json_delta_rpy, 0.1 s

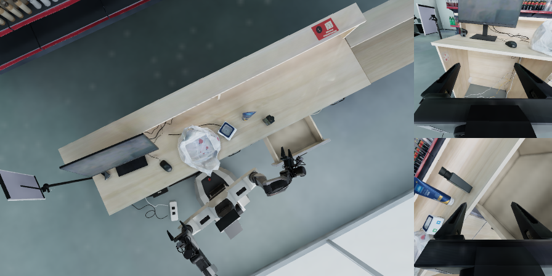R 66 -615 60, 78 -56 -28, -60 -50 -63, 85. L 119 339 61, 100 0 6, -1 -100 6, 106. Camera 374 -134 1548, 7 -6 -100, -61 -79 0

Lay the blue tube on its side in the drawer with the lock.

{"right": {"position": {"x": 15.2, "y": 7.6, "z": 4.0}, "rotation": {"roll": -2.0, "pitch": 0.8, "yaw": 1.1}, "grip": 0.93}}
